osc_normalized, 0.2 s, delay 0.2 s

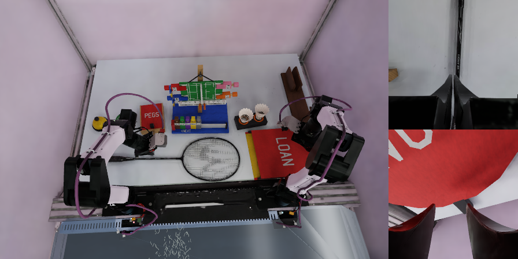R 207 -451 53, 0 -1 -100, 87 -49 1, 40. L 202 210 57, -1 -59 -81, -100 0 1, 0. Camera -184 38 978, 47 -1 -88, -4 -100 -2

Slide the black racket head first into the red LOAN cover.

[0.004, 0.001, 0.002, -0.002, -0.003, 0.001, 0.08, -0.006, -0.001, -0.024, -0.002, 0.005, -0.003, 1.00]
